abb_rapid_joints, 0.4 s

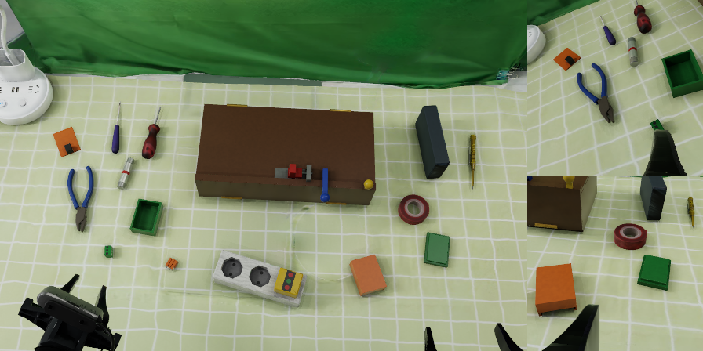R joints 4 1 1 2 22 -4, 176 -286 136, 92 8 -38, 11 -99 5, 100. L joints -5 23 -12 4 22 22, 200 293 160, 86 -3 -50, -24 -90 -36, 40. Camera 11 9 1027, 42 3 -91, 7 -100 0
T_ROB_R: MoveAbsJ [4.0,1.4,1.1,2.0,22.5,-4.4], vmax, fine, tool0;
T_ROB_R: g_MoveTo 99.8;
T_ROB_L: MoveAbsJ [-5.0,23.1,-12.2,3.7,22.5,21.6], vmax, fine, tool0;
T_ROB_L: g_MoveTo 40.0;

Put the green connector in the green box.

T_ROB_L: MoveAbsJ [-12.3,41.5,-22.2,17.9,31.0,15.0], vmax, fine, tool0;
T_ROB_L: g_MoveTo 38.9;
